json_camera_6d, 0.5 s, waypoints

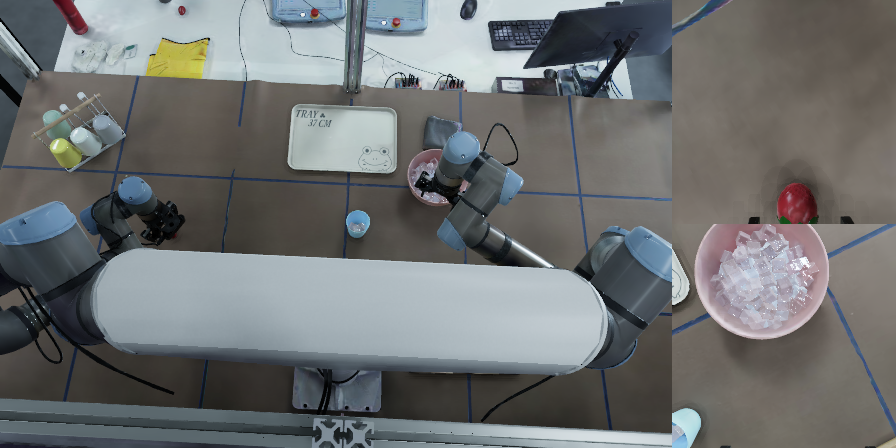R 286 -64 1479, -1 36 93, 88 45 -17, 88. L -546 19 1694, -1 36 93, -55 78 -30, 56. Camera 1633, 1 -36 -93
{"right": {"position": [0.286, -0.064, 1.479], "rotation": [0.484, -0.815, 0.318, 0.875, 0.454, -0.168], "gripper": 0.088}, "left": {"position": [-0.546, 0.019, 1.694], "rotation": [0.835, 0.517, -0.189, -0.551, 0.777, -0.304], "gripper": 0.056}}

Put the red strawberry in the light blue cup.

{"right": {"position": [0.286, -0.065, 1.479], "rotation": [0.483, -0.817, 0.316, 0.876, 0.454, -0.164], "gripper": 0.088}, "left": {"position": [-0.540, 0.032, 1.715], "rotation": [0.837, 0.514, -0.190, -0.548, 0.779, -0.304], "gripper": 0.056}}
